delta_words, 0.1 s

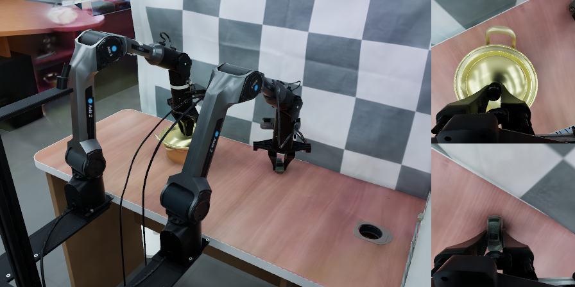R 194 653 1057, 0 99 17, 100 1 -5, 26. L -85 578 1136, 9 99 5, 57 -1 -82, 22. Camera 666, 0 48 88, 100 -1 0

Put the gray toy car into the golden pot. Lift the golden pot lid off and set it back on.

R left 2 up 21 away 1 tipaway 0 close 13 L left 5 up 35 away 4 tipaway 1 ccw 4 close 13
